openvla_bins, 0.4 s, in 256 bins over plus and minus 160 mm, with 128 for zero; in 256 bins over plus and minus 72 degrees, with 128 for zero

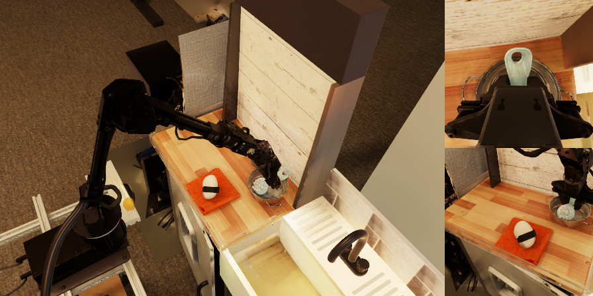R 117 73 894, 39 49 78, 39 68 -62, 21. Camera 748, 0 -67 -74

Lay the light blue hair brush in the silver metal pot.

128 127 130 128 128 129 164
